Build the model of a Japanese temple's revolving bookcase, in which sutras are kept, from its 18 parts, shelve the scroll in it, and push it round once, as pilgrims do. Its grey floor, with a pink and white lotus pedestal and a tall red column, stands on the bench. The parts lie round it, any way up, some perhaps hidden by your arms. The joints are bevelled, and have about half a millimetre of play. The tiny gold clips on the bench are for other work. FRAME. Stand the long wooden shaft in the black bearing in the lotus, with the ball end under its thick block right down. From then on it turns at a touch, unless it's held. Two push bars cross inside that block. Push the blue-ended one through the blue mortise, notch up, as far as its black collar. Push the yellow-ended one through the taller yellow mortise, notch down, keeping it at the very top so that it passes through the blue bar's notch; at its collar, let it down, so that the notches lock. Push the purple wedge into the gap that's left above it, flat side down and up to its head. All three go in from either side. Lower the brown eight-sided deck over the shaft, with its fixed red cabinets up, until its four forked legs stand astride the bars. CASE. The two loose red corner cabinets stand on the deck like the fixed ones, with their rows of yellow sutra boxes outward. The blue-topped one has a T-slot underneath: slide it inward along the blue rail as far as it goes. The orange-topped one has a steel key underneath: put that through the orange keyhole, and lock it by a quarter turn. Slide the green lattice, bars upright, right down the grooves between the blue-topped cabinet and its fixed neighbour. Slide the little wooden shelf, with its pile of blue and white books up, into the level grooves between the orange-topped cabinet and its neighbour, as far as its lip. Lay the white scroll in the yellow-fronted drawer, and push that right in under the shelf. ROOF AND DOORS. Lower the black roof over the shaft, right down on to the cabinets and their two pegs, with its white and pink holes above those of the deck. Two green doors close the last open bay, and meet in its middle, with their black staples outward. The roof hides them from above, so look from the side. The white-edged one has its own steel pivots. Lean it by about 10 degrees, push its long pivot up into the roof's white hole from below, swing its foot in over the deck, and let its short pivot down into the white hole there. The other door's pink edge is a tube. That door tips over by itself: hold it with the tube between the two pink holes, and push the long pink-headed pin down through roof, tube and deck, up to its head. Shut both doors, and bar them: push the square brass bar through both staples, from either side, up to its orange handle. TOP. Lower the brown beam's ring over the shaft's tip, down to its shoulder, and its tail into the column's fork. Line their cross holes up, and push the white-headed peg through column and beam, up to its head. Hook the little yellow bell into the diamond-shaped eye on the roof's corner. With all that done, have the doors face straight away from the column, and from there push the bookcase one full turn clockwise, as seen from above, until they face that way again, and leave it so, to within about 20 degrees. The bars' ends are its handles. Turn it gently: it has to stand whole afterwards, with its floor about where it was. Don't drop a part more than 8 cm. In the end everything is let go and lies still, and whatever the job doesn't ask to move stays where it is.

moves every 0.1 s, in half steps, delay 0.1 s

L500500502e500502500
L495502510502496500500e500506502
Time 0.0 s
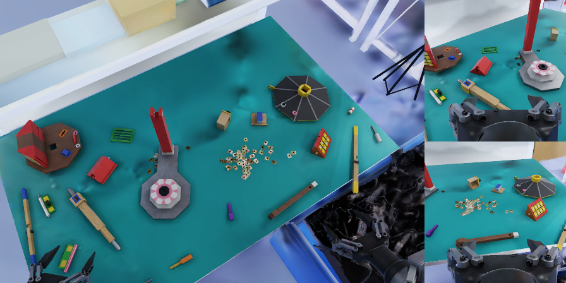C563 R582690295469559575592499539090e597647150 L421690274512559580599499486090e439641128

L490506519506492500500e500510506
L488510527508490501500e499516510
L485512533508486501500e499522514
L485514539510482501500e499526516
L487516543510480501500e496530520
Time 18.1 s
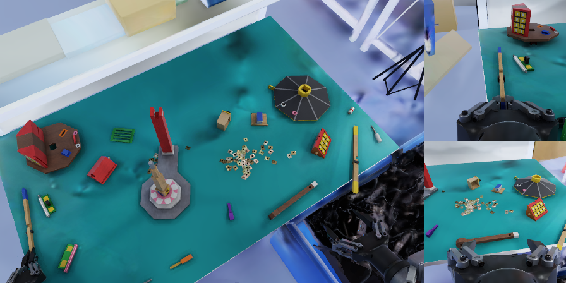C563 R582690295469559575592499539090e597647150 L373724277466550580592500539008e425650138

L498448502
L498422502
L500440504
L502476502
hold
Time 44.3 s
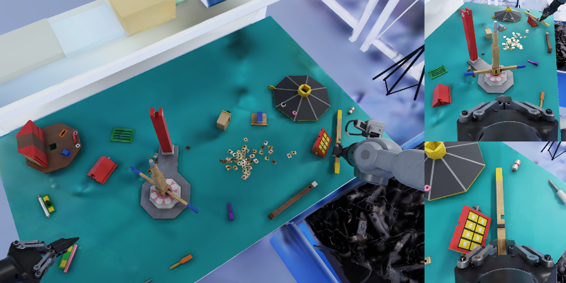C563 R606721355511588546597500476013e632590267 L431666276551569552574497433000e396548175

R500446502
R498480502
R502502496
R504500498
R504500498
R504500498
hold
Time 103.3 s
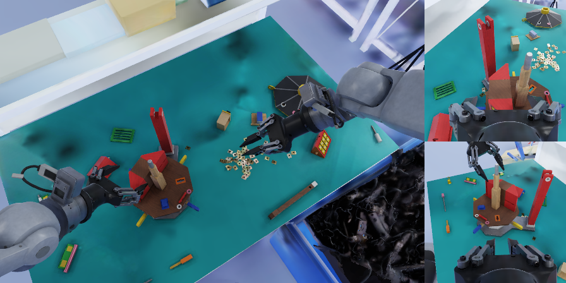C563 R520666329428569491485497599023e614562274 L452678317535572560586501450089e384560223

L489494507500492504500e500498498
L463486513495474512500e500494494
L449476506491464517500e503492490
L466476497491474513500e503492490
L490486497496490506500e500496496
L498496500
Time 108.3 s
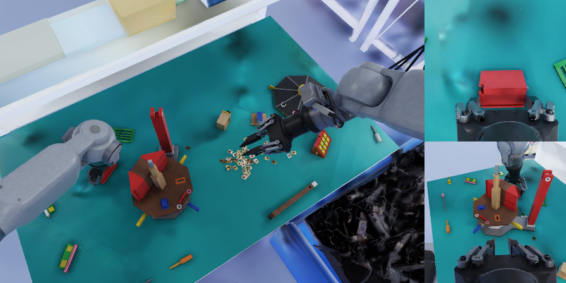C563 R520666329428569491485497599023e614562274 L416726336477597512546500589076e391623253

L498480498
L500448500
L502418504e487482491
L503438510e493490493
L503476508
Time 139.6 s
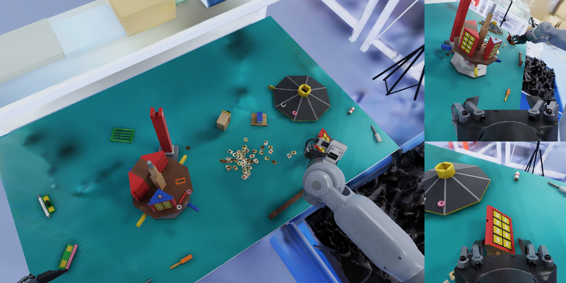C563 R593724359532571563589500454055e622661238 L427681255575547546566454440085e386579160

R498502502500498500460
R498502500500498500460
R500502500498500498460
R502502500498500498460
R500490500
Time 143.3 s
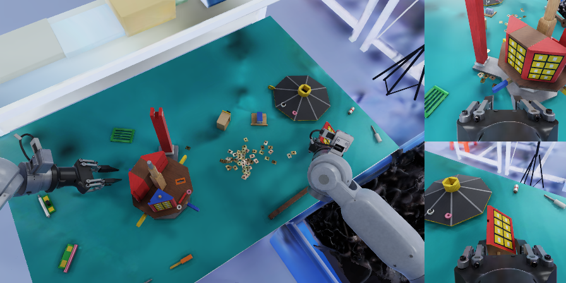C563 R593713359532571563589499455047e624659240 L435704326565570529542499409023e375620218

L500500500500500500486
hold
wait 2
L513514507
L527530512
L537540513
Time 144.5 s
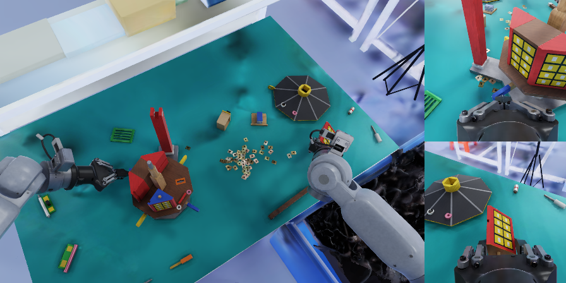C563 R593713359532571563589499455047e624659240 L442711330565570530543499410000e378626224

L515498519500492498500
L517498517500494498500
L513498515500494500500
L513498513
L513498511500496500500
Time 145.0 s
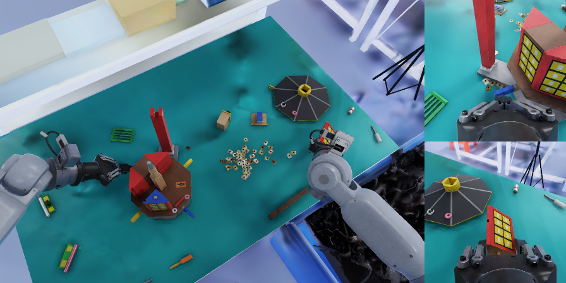C563 R593713359532571563589499455047e624659240 L444712334563570534549499413000e378627226

L511498511
L504496502
L498496498
L483482491
L471470484
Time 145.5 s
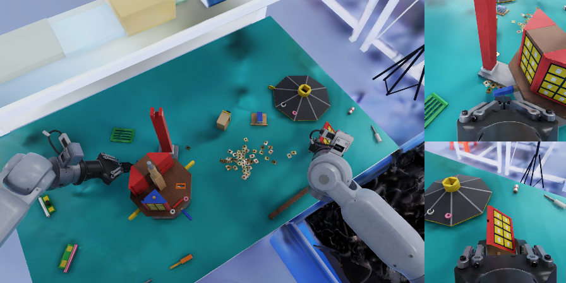C563 R593713359532571563589499455047e624659240 L445711335562570534550498413000e378627226

L465460483
L469458484
L483474491
L494490498
L504498498
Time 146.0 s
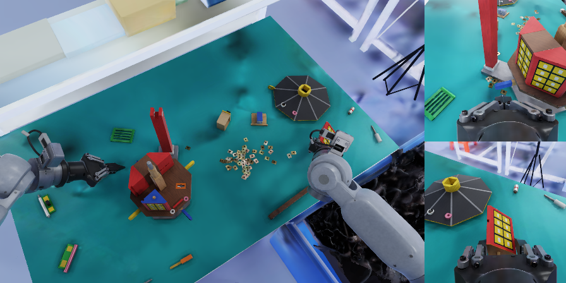C563 R593713359532571563589499455047e624659240 L438704332562570535550499414000e376622220

L504498498
L504498500
hold
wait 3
L494490496502500498500e497494490
L475464482508502499500e489476467
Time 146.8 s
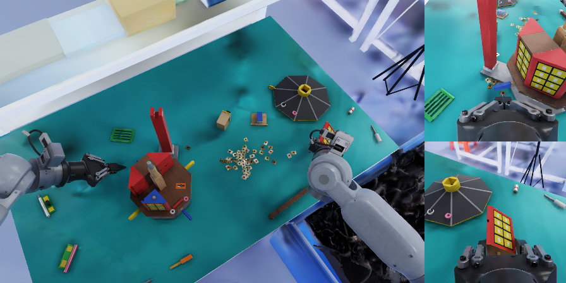C563 R593713359532571563589499455047e624659240 L438704331563570535550499413000e375621219

L449428460514506501500e479452436
L433396438518510503500e477432410
L430376420522514504500e483416390
L436366401523518508500e494406379
L445368387523522514500e508400374
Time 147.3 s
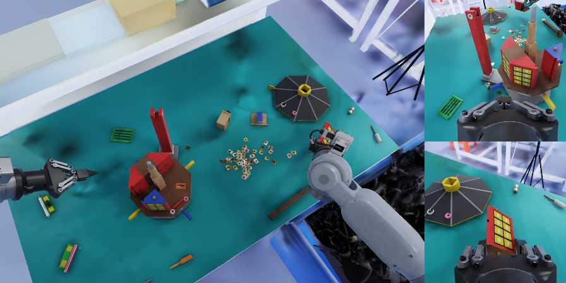C563 R593713359532571563589499455047e624659240 L425681317565565539541512410000e372607201

L461376381521524516500e522402377
L475396384517524517500e533406390
L486420395513520519500e537418409
L495444417509516517500e536438431
L502466448503510510500e523462460
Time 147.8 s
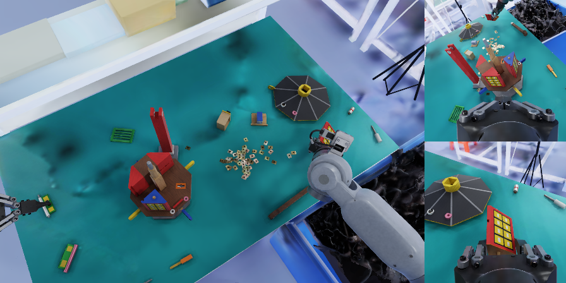C563 R593713359532571563589499455047e624659240 L417655290563568537521531407000e378585175

L502486480e509486485
L502498494
hold
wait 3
R506494500502498498490e507496493
R524480502511492493490e522484478
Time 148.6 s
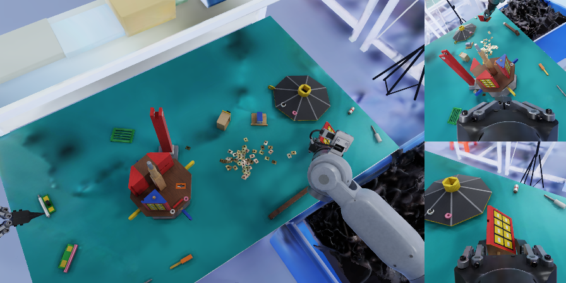C563 R593713359532571563589499455047e625658239 L417651286562570535517532407000e380581170

R540458501519482483490e542466455
R543438495524470474490e557446440
R521422490525458466490e563428435
R488416479523446462490e565410439
R446420468517436461490e560398447
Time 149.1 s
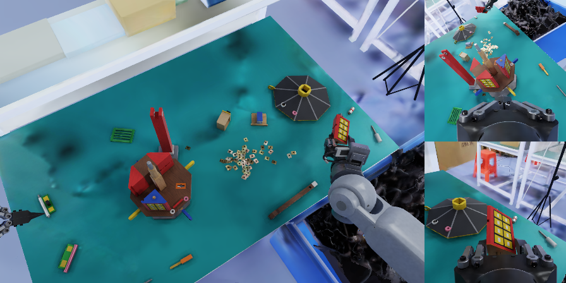C563 R600698359526550582597486479047e636646228 L417651285562570535517532407000e380581170

R412436451511430463490e551392462
R389456437505430464490e540396477
R385480429500436470490e527408492
R401494436498448478490e518430501
R439502455497468486490e510458503
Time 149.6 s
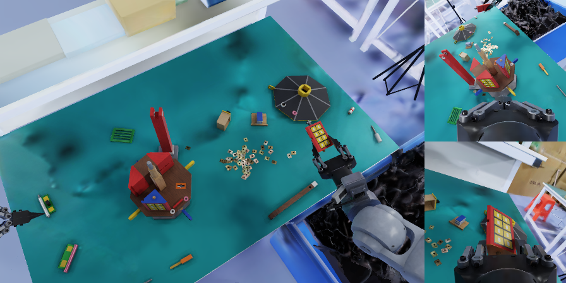C563 R577686346487542590584457532047e647622220 L417651285562570535517532407000e380581170

R476500480498488494490e504484502
R494500496
hold
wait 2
R500496502502498498490e500496500
R502484506505492490490e504482504
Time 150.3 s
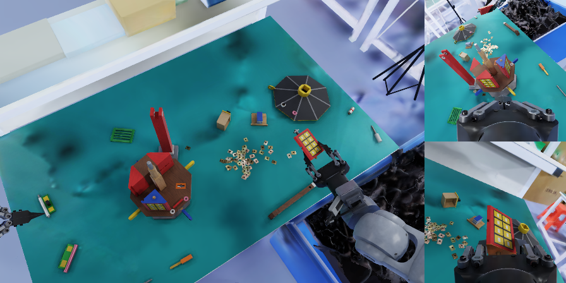C563 R571686342480543588579453540047e648616221 L417651285562570535517532407000e380581170

R501470512508484481490e505458512
R499454518513476469490e506436521
R490446519515466459490e504418528
R477444516516458451490e499402538
R465444513517452443490e490394545
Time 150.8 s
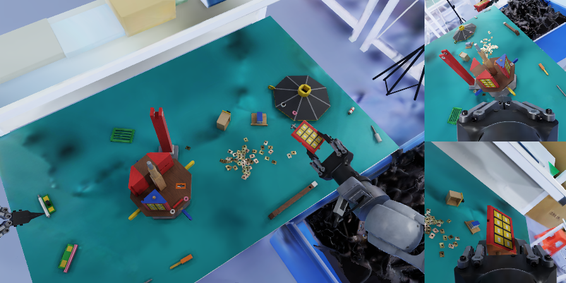C563 R569676346472541587554432549047e648603226 L417651285562570535517532407000e380581170

R445454508515444437490e477384560
R430464500514438429490e464378573
R418476495514434425490e447382582
R409490489514432423490e433388591
R399504482516428421490e416398598
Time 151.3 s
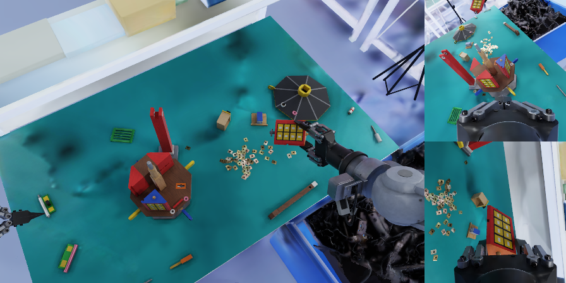C563 R553667346457553573476415547047e640574243 L417651285562570535517532407000e380581170

R392514475518428421490e402410603
R386520471520428425490e388424601
R376524466522428429490e378440599
R371526462523430438490e372458594
R363524457524432446490e371474584
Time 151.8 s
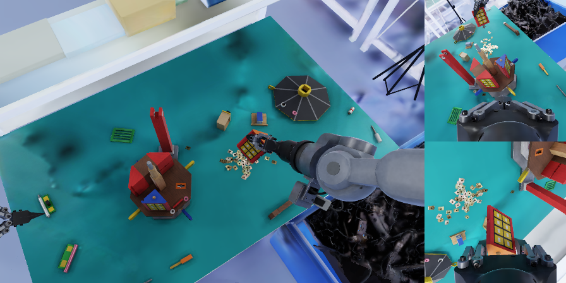C563 R526672339459571557412453495047e613554267 L417651285562570535517532407000e380581170

R362522449526436454490e374488574
R362518443527440466490e381498563
R368516439524446474490e392506552
R383514436520456481490e404512541
R400510442515464487490e423514530
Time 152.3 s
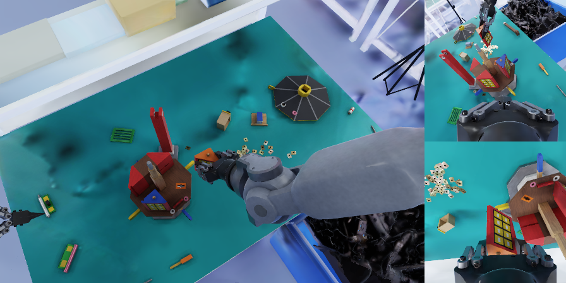C563 R493676327456573552419492442047e584551284 L417651285562570535517532407000e380581170

R425506454511472493490e444512520
R456504470506484496490e467508511
R483502489502494498490e486504505
R494502498
hold
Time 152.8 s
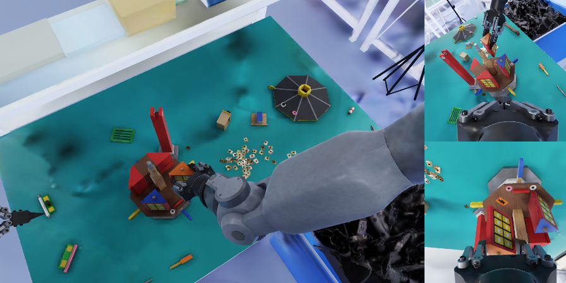C563 R480677319451572549429500429047e573554288 L417651285562570535517532407000e380581170

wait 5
R490516499
R480530498
R486526499e504544526
R490522501e518548526
R490524503
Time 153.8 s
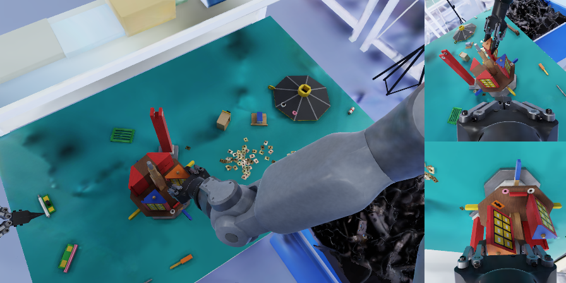C563 R477682318451572549430501429047e571559291 L417651285562570535517532407000e380581170

R490520499
R496514502e513534515
R500514504e523538514
R504516502
R502514502
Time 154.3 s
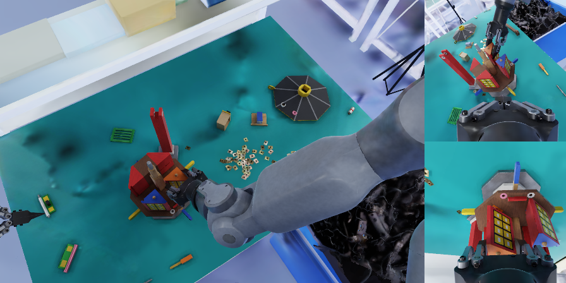C563 R476687318451572549430500429047e574568296 L417651285562570535517532407000e380581170

R502510502
R502512500e519530510
R502514500e523536510
R502512502
R502506502
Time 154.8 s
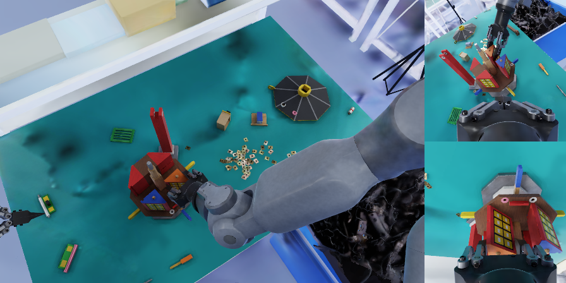C563 R476690318451572549430500429047e576573297 L417651285562570535517532407000e380581170

hold
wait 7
R500500500500496502490
R500500500500490502490
R500500498500486500490
R500498498500486500490e526504496
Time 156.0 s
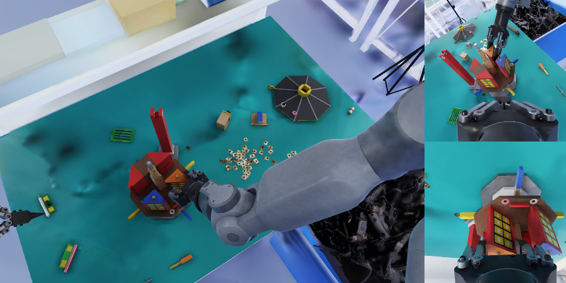C563 R476690319448572547433500426047e578573297 L417651285562570535517532407000e380581170

R500498496500482500490e531504494
R500500496500480500490
R500500498500474500490
R500500498500468500490
R502500498498466500490
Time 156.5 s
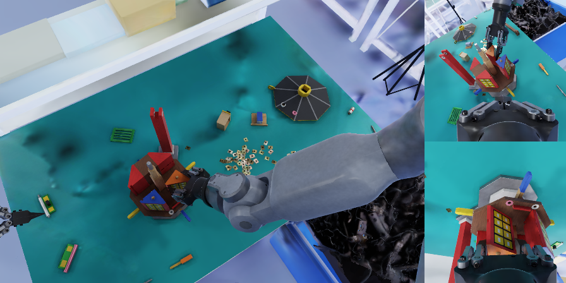C563 R476690317440572536448500414047e584572295 L417651285562570535517532407000e380581170

R502500498498468500490
R502498500500468500490
R502500498500468500490
R504500500500468500490
R504500500500468500490
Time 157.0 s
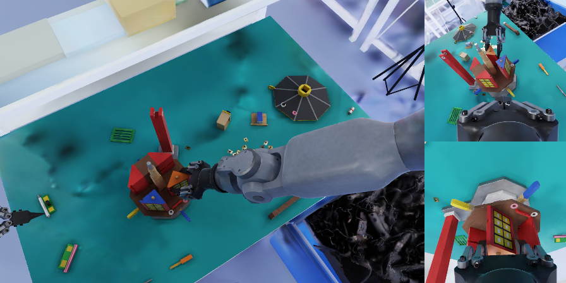C563 R476690316432572516476499403047e587570293 L417651285562570535517532407000e380581170

R504500500500468500490
R502500500500468498490
R502500502500482498490
R502500506
hold
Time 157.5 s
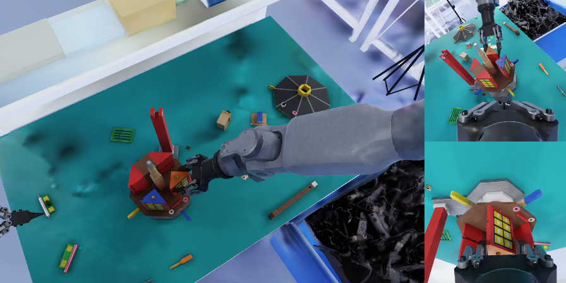C563 R476690315431572500498498400047e586569293 L417651285562570535517532407000e380581170

hold
hold
hold
hold
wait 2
R500500498500494500490
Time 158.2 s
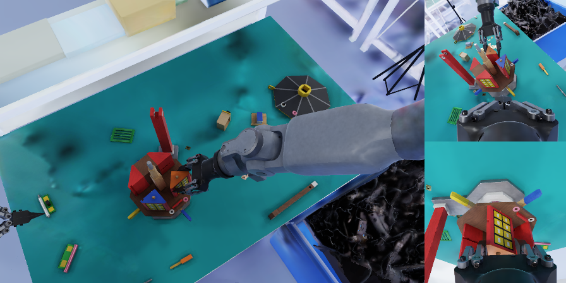C563 R476690315431572500498498400047e586569293 L417651285562570535517532407000e380581170

R502500498500488500490
R502500502500488502490
R502502502500486502490
R502502500498482500490
R502502500498480500490
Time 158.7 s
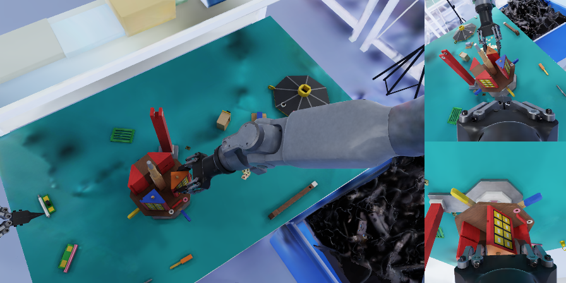C563 R476690315431572492509498400047e585570294 L417651285562570535517532407000e380581170

R502500502500474500490
R502502500500470500490
R502500504500468500490
R504502504500468500490
R502500504500468500490
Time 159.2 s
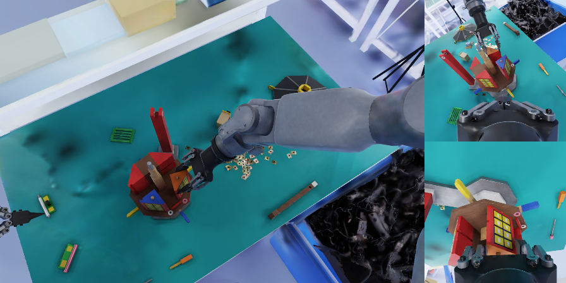C563 R477690314435572474534497406047e580573296 L417651285562570535517532407000e380581170

R502500502500466500490
R502500504500466500490e481538515
R504502506500468500490e483544515
R502500506500470502490
R500500504500468500490
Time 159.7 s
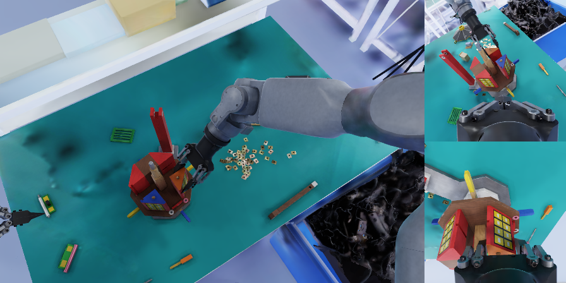C563 R479690313446571455561496421047e574579300 L417651285562570535517532407000e380581170

R500500504500480500490
R498502506e500516504
Re510510501
hold
hold
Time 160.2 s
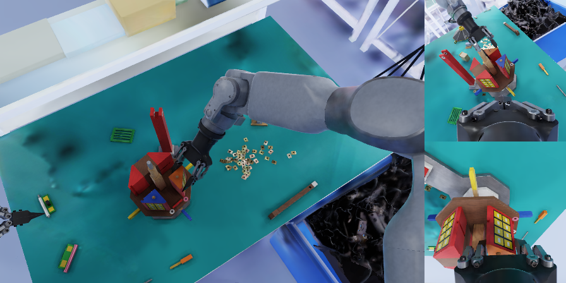C563 R478690314452571450570496428047e570584301 L417651285562570535517532407000e380581170

hold
R502500498500500500514
R502500498500500500507
R500500498500500500506
hold
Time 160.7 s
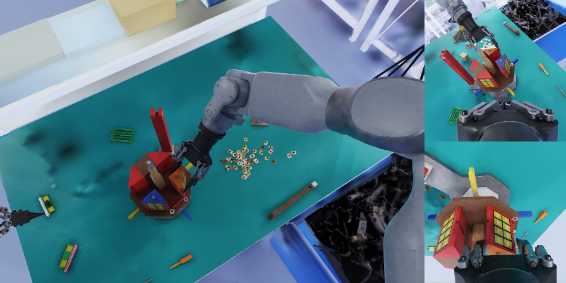C563 R478690314451571450569497428054e570584301 L417651285562570535517532407000e380581170

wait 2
R500488500
R500476502
R498446504
R498424504e525468490
R496446504e521482492
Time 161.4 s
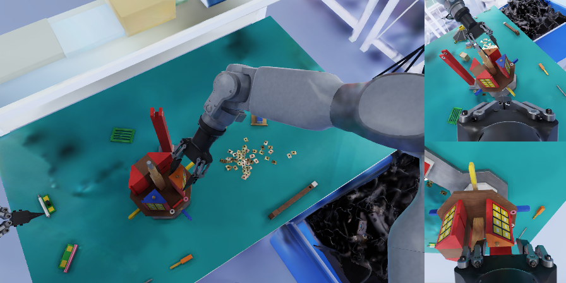C563 R479683314452571449569496428054e571581300 L417651285562570535517532407000e380581170

R496480500
R500502496
hold
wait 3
R510494505494510504500 L502520524498490496540
R517490511487520507500 L504538546496478494540
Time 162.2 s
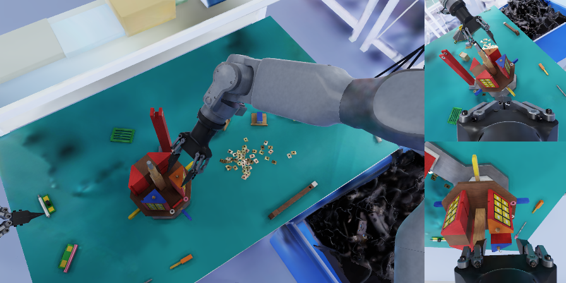C563 R478678314451571450569496427054e574579299 L417652286562570536518532407004e380582171

R521490514485520507500 L508546545496478494540
R521492510486518505500 L508544545496480496540
R523490512485522507500 L508548551494476494540
R523490512487520507500 L510544547494478494539
R527494510486520505500 L510544545494478494523
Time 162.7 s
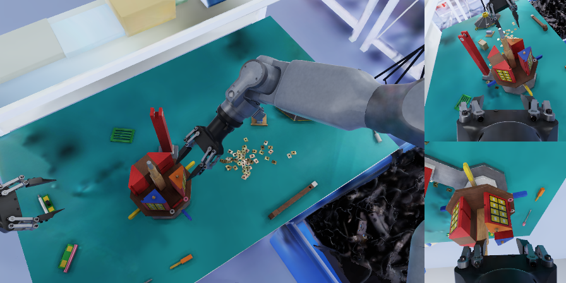C563 R483675318438562452555491417054e585582298 L417662299556568547539528412073e377586177

R527490512483520507500 L510546551496476494510
R529492514485520507500 L512544545496480494500
R529494512486520505500 L512544545494480494500
R531490513484520505500 L510546553495476492500
R531492513486520505500 L508544547496478494500
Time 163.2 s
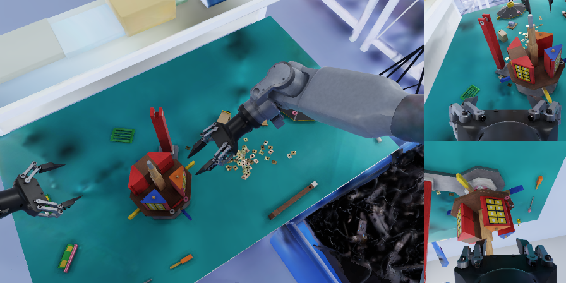C563 R490673321427552456541482410054e595585295 L419673312549567556558523422089e374592184

R535492513485520507500 L506544547496478494500
R537492513485520507500 L508546553494476494500
R537494513486518505500 L510546547494478494500
R537492511485520507500 L508544549496478494500
R541490511483522507500 L506548553494474494500
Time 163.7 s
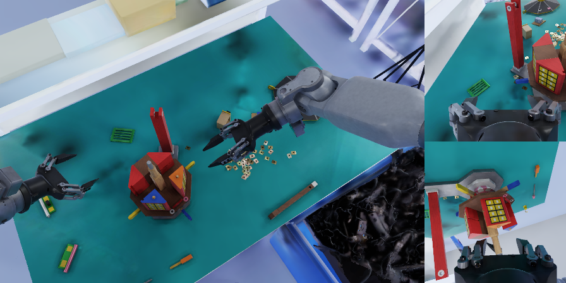C563 R499670325417543464526473407054e605587291 L420683325540567563574517435089e372602194

R543494511484520505500 L508546547494478494500
R541492511485518507500 L510544547496478494500
R545492512485520509500 L504548552496474494500
R545496512485520507500 L510546547494478494500
R547494510485518507500 L506546547494478494500
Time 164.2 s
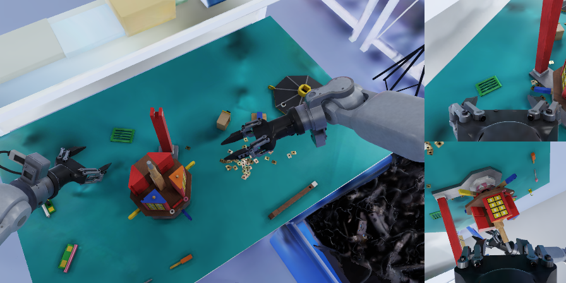C563 R510668329409533475511462408054e616590284 L422694338529567568587511452089e373614206

R551490510483520507500 L506546553496474494500
R551492510486520505500 L506544549496478494500
R526496504492510503500 L508544549496478494500
R504496500 L500544552496476496500
L508542545494478494500
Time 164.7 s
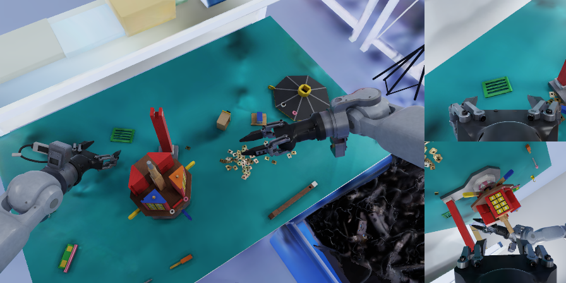C563 R519666331405527484501453412054e623591278 L422705350517569571596506471089e376625217

L502526528496486496500e513514535
L500520524498490498500e510506531
L498520526498488498500
L506520525498490498500
L504516520500492498500
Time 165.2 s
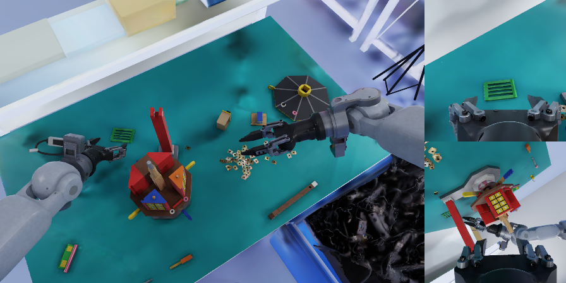C563 R519666331405527484502453412054e623591278 L423711358511570571599502483089e380631226

L501512516500492498500
L501512512498494498500
L501512510498494498500e505496518
L501510510e503492518
L501508510500496500500
